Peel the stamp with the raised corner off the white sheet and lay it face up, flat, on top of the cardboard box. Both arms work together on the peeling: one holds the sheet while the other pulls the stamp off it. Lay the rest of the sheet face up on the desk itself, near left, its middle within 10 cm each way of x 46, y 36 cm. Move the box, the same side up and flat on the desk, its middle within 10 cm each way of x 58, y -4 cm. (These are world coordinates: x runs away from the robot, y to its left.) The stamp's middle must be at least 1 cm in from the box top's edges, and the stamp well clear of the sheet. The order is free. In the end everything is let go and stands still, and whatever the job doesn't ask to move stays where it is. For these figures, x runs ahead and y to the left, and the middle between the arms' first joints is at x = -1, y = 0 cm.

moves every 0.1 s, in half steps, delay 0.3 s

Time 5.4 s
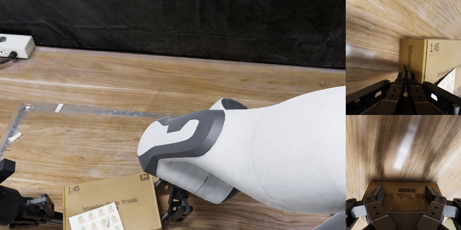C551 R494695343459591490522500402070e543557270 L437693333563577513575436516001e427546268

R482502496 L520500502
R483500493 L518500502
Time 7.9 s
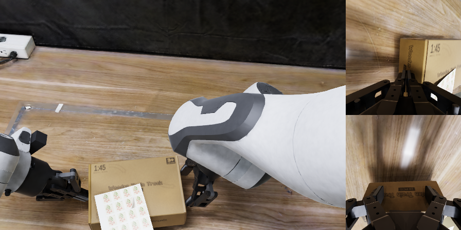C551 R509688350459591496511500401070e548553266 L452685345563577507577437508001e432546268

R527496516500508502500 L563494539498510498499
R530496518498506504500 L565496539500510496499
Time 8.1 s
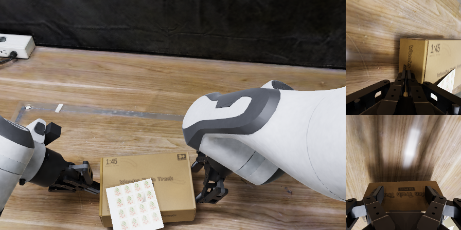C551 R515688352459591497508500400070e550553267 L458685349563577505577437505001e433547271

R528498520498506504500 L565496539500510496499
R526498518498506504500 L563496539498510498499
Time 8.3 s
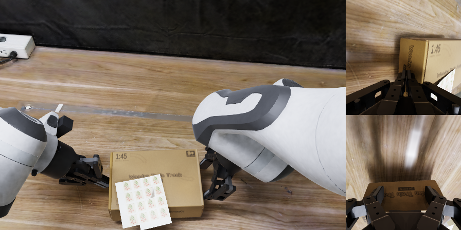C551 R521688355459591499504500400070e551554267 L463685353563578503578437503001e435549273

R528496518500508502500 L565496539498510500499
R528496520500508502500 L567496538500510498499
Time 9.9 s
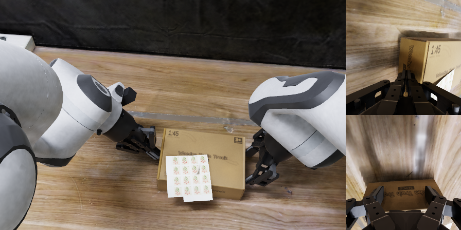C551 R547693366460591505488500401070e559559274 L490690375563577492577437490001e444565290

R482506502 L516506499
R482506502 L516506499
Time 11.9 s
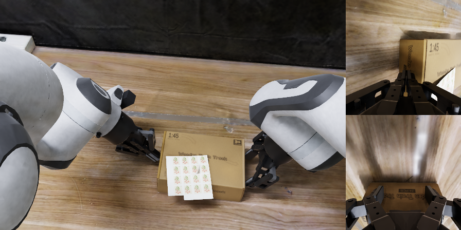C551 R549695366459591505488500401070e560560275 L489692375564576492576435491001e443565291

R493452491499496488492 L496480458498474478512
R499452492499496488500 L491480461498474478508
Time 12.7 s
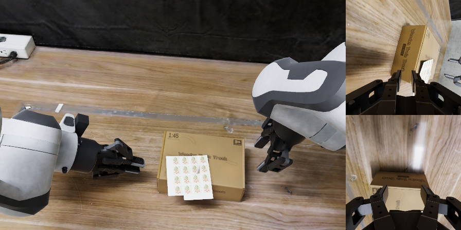C551 R551675364472596502494501400056e557550263 L480684362584553514550415517019e432555282

R441494495499496484493 L527500460498478480509
R436502497501496486500 L533504463498480482500
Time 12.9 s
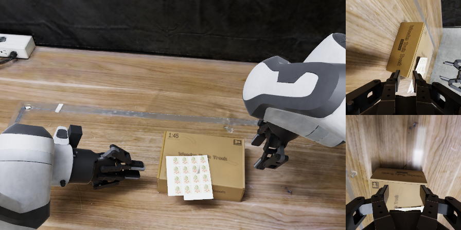C551 R548672363476597502496501400054e555549261 L481682358586546522541412523024e431554280

R446506499501498488500 L530504473499484486500
R448508498501498490500 L528506472499484486505
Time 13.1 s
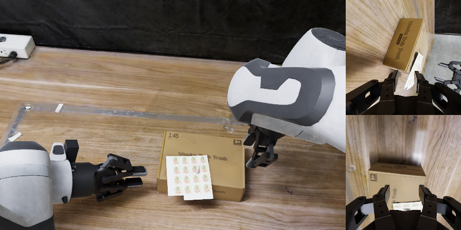C551 R543670362481598501498500400050e553548260 L483682353587539530531409527030e430553279

R448508498499496488500 L528506472499482484505
R442508501499496488500 L528508470499484486500
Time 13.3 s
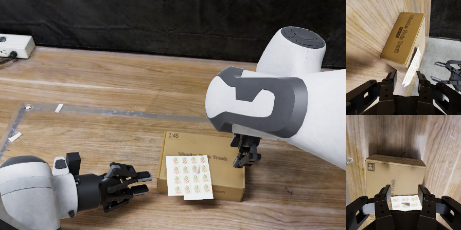C551 R534671362487599501500501400047e550548260 L487683349587533537522407530033e431553279

R466506501499500492500 L518506480499492494500
R478502502500500496494 L513502489499492494500
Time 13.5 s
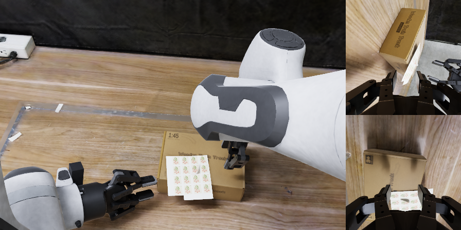C551 R530671362490599500501500400047e548549260 L489683347587529541516407532036e431553280

R480502500500498496494 L513500489499492492500
R470502499499498494500 L516504481499492492500
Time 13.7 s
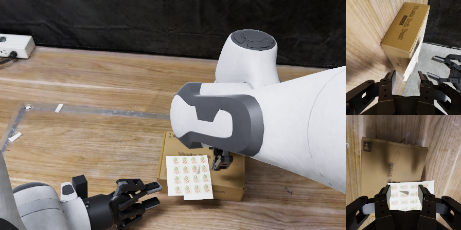C551 R524672362494600500503500400047e546550261 L492684344586525545511406533038e431554281

R474504500 L511504487500494496500
R484502501502500496500 L509502491500494496500
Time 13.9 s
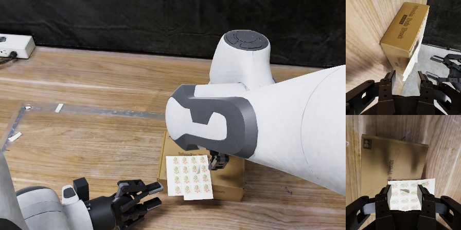C551 R522672362495600500503500400043e545550261 L493684343585523547507406533038e431555281

R488502501 L509502491
R484502499500500496500 L507504491500496498500
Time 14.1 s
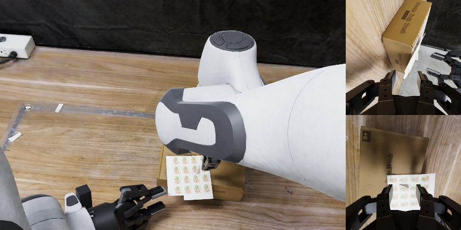C551 R519673361497600500504500400041e544550261 L494684342584521550504406534038e431555282

R484502501 L507502491500496496500
R488502501500500496500 L509500491
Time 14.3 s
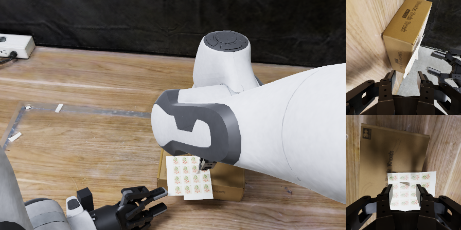C551 R517673361498600500504500400041e543551262 L495684341584520551502406534038e431556282

R490500501 L507502491500498498500
R496500500 L504502496
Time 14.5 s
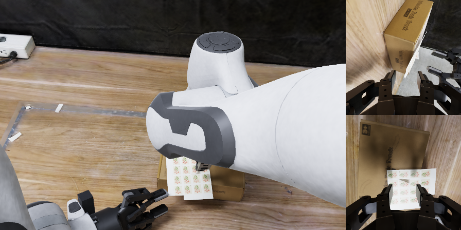C551 R516673361499600500504500400041e542551262 L496685340583520552501406534038e432556283

L502500496
hold
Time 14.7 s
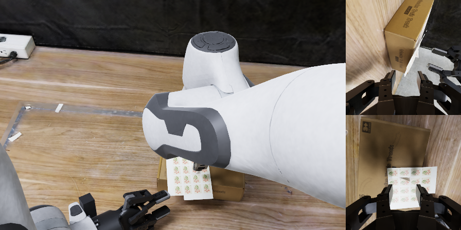C551 R514674361500600500504500400041e541551262 L497685340583519553499406534038e432556283

hold
hold
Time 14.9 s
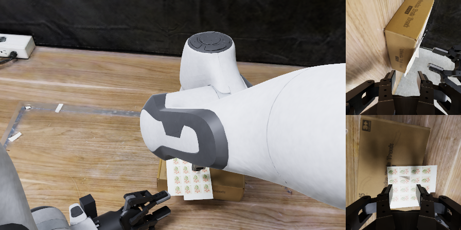C551 R514673361500600500504500400041e541551262 L497685339583518553499406534038e432556283

R500504500 L513500507
R500506500 L523500514
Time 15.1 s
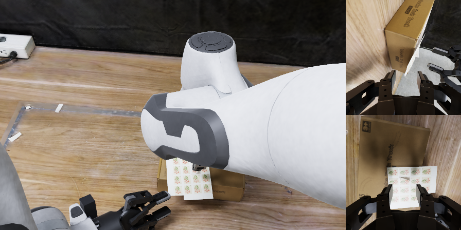C551 R514673361500600500504500400041e541551262 L497685339583518553499406534038e432556283

R502510500 L540502525
R502512502 L547504528
R502514502500498500500 L549504530500498500500
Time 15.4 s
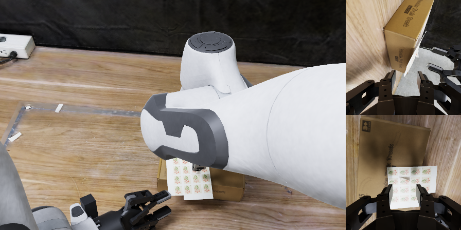C551 R514674361500600500504500400041e541552262 L498684340583518554498406534038e432557283

R502512500 L540504527
R500508500 L528504518
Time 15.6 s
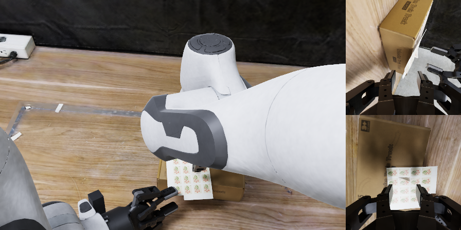C551 R514675361500600499504499400041e541552263 L503684342583518553499406534038e434558284

R500508502 L513502511498500500491
R500512500 L506500505498500500491
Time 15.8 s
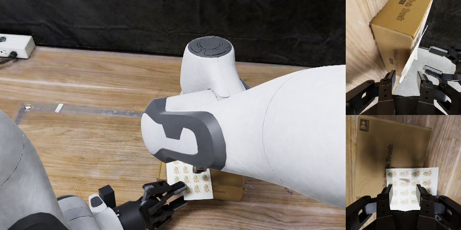C551 R515676361500600499505499400041e541552263 L507685346582518554498406534038e436559286

R500514500 L504502502500500500478
R500514500 L504502502500500500485
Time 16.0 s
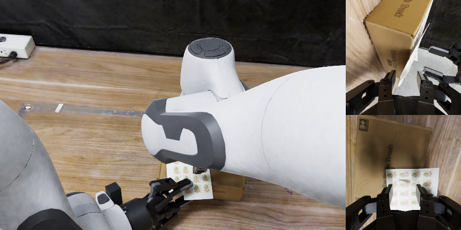C551 R515677361500600499505499400041e541553264 L510685347582518554498406534037e437560286

R498512500 L502502500500500502473
R498514500 L502500502500500500482
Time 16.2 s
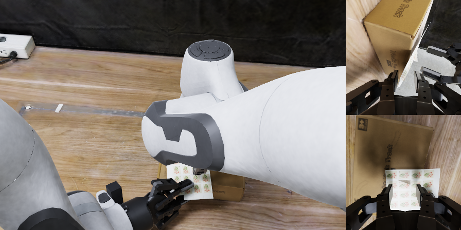C551 R515678361501600499505499400041e540553264 L510685348582518554498406534028e437560286

R498514500 L502500500498500500486
R500514500 L502500500498500500491
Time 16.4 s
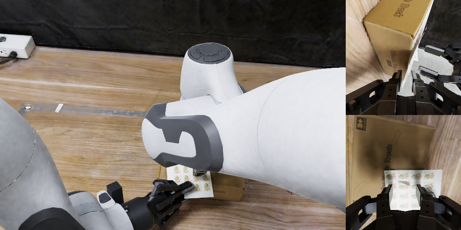C551 R515680361501600499505499400041e540554265 L510685348582518554498406534016e437560286

R498510500
R498510500
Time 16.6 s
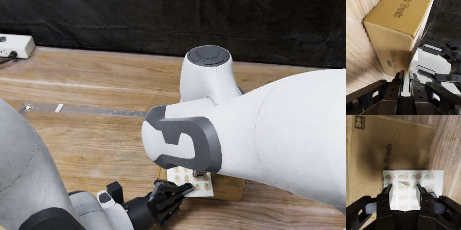C551 R515681361501600499505499400041e540554266 L510685348582518554498406534005e437560286

R498512500
R498512500
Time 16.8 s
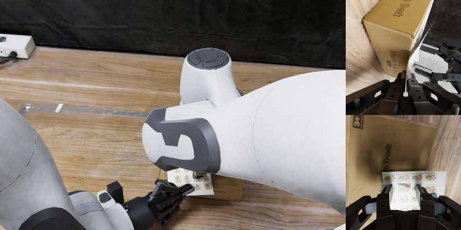C551 R515683361501600499505499400041e540555266 L510685348582518554498406534002e437560286

R498508500
R498508500
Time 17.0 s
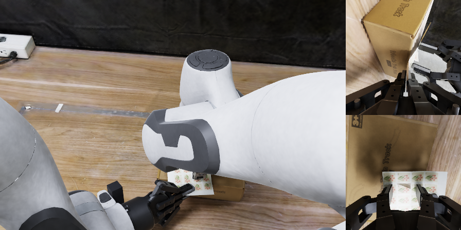C551 R515683361501600499505499400041e540555267 L510685348582518554498406534002e437560286

R498508500
R498508500
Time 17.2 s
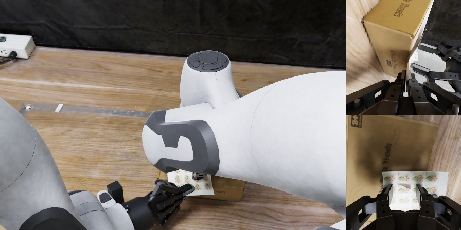C551 R515684361501600499505499400041e540555267 L510685348582518554498406535002e437560286

R498508500
R498508500
R498506500
R498506500
R500508500
R500508500
R498508500
R498506500
R498506500
R498506500500500502460
R500508500500500502460
R500508498500500500463
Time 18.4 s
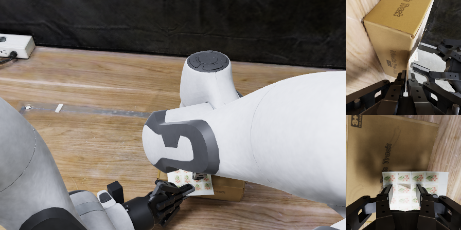C551 R515684361501600499505499400041e540555267 L510685348582518554498406535002e437560286

R500510496500500500471
R500512500502500500479
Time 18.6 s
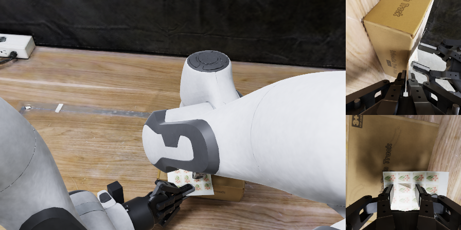C551 R515684362500600500505500400033e540555267 L511685348582518554498406535002e437560286

R500512500502500500479
R500510500502500500479
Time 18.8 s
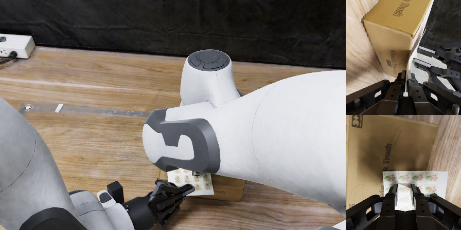C551 R515683361500600499505499400021e540555267 L511685348582519554498406535002e437559286

R500510500
R500510500
